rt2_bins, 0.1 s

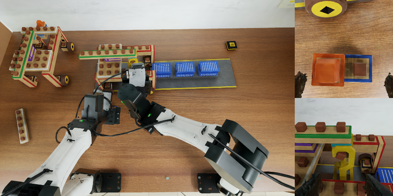R 396 92 190, 96 12 -27, 11 -99 -6, 48. L 285 215 52, 50 -6 -86, -11 -99 0, 85. Camera 60 36 785, 36 1 -93, 0 -100 -1

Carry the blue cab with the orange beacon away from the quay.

0 128 128 128 128 128 128 124 131 128 124 128 128 128 22
